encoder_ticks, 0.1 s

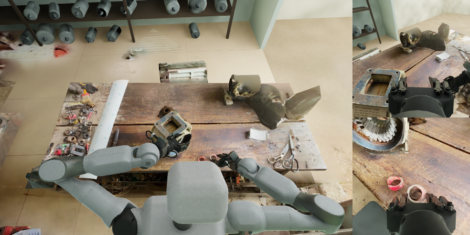R joints 13 -3 -72 128 74 -29 0, 396 -224 29, 48 41 -78, 64 -77 -1, 46. L joints 116 39 -110 -135 -138 28 -42, 392 -32 332, 58 -58 -57, -71 -71 -1, 62. Camera -96 3 1285, 55 1 -84, -3 -100 -3
2194,2012,1232,3508,2886,1718,2052,46,3373,2491,798,508,479,2367,1566,62

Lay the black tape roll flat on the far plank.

2243,2064,1284,3470,2947,1648,2050,0,3373,2491,798,508,479,2367,1566,62
